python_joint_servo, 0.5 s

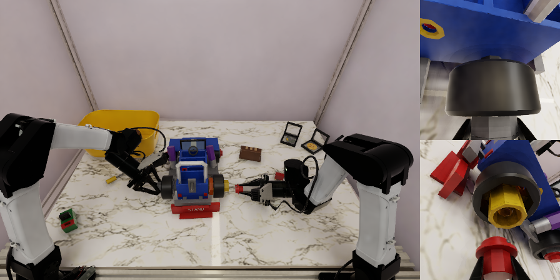R joints 25 117 30 64 -53 -65, 285 -121 41, 17 96 -22, 70 4 71, 21. L joints -20 109 67 -46 49 59, 275 175 59, -21 -72 -66, -94 -4 35, 42. Camera -161 -1 647, 76 0 -65, 0 -100 1
right.servo_j([0.444, 2.038, 0.532, 1.124, -0.929, -1.126])
right.gripper.move(0.021)
left.servo_j([-0.342, 1.897, 1.162, -0.801, 0.864, 1.038])
left.gripper.move(0.042)

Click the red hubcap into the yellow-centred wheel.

right.servo_j([0.461, 2.034, 0.556, 1.164, -0.944, -1.099])
right.gripper.move(0.000)
left.gripper.move(0.000)
